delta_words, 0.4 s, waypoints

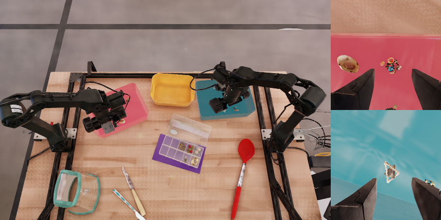R 280 1007 476, 0 100 -3, 88 1 47, 35. L -255 1008 393, 1 100 1, -90 1 -43, 39. Camera 1052, 0 91 41, 100 0 0

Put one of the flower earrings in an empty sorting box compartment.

R right 0 close 1 L down 16 away 2 cw 11 open 1
